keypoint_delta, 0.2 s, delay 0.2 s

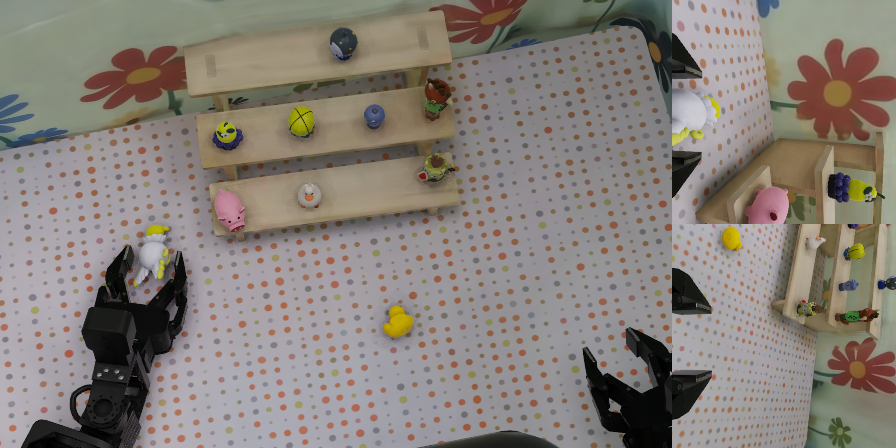R 292 1037 126, -33 58 75, 91 0 40, 44. L -223 1172 256, 13 30 94, 99 -2 -13, 56. Camera 1196, 0 97 25, 100 0 0

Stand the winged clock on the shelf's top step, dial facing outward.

R500500500496500498504500502 L501501503468502504526500495
